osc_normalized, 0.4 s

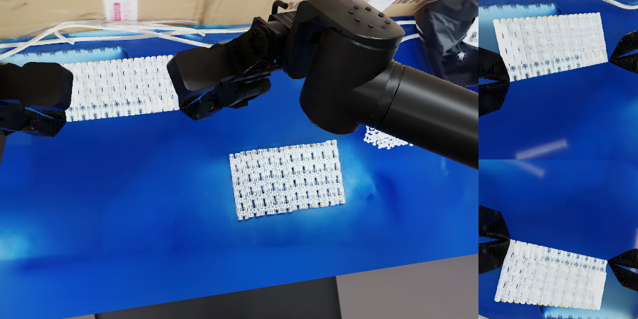R 333 84 17, -10 41 -91, 97 24 0, 0. L 330 273 17, -8 -41 -91, -98 19 -1, 0. Camera 173 181 858, 8 -19 -98, -13 -97 18

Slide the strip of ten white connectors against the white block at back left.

[-0.005, -0.010, 0.008, 0.000, -0.001, -0.001, 1.00, 0.000, 0.004, 0.002, 0.000, 0.000, 0.000, 1.00]
